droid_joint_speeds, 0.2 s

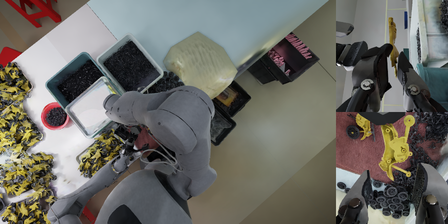R joints -119 76 111 -112 -7 -44 15, 324 -156 209, -15 9 -98, 94 33 -12, 50. L joints 35 -61 22 -99 149 30 -33, 289 -111 144, 45 -89 5, 9 -1 -100, 6. Camera 206 -293 930, 4 -3 -100, -64 -77 0

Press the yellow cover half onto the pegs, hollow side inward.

[0.04, -0.01, 0.00, 0.00, 0.00, -0.04, 0.00, 0.58, 0.03, 0.01, -0.03, 0.01, -0.96, 0.46, 0.56, 1.00]
